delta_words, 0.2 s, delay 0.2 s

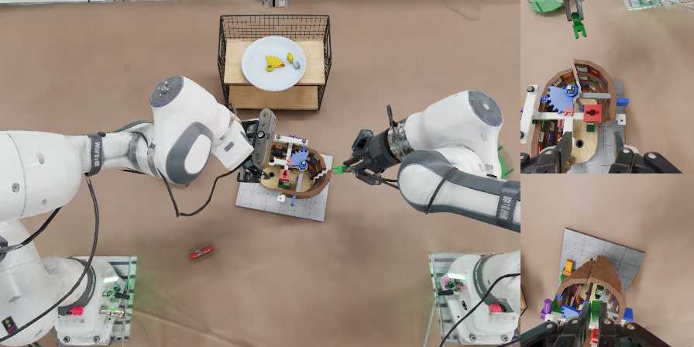R 192 836 301, -43 90 1, 11 7 -99, 11. L -9 832 301, 49 87 -7, -16 1 -99, 43. Camera 1065, -3 95 32, 100 3 0

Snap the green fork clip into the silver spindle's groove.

R left 42 down 35 away 17 tipnear 3 cw 17 tipleft 4 close 11 L right 12 down 5 away 3 cw 1 open 1
